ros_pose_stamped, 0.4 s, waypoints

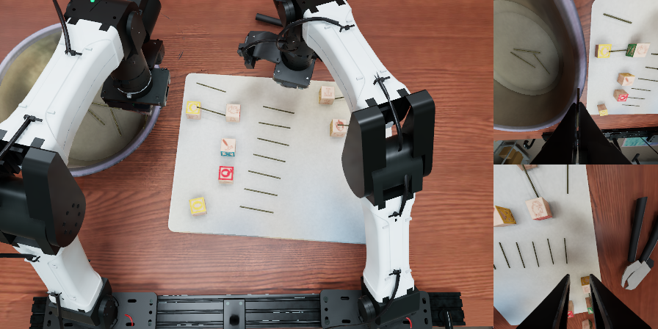R 440 -105 104, 8 2 -100, 97 -25 7, 26. L 350 165 152, -4 0 -100, -11 -99 0, 4. Camera 16 -7 856, 31 -1 -95, -1 -100 1
right_pose: {position: {x: 0.4400, y: -0.1049, z: 0.1044}, orientation: {x: 0.790, y: 0.612, z: 0.038, w: 0.014}}
right_gripper: {position: 0.0261}
left_pose: {position: {x: 0.3502, y: 0.1651, z: 0.1523}, orientation: {x: -0.998, y: 0.056, z: 0.020, w: 0.000}}
left_gripper: {position: 0.0037}

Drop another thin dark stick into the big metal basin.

right_pose: {position: {x: 0.4181, y: -0.0931, z: 0.0736}, orientation: {x: 0.789, y: 0.615, z: -0.005, w: -0.001}}
right_gripper: {position: 0.0275}
left_pose: {position: {x: 0.3728, y: 0.2252, z: 0.1224}, orientation: {x: -0.995, y: 0.101, z: 0.016, w: 0.007}}
left_gripper: {position: 0.0015}
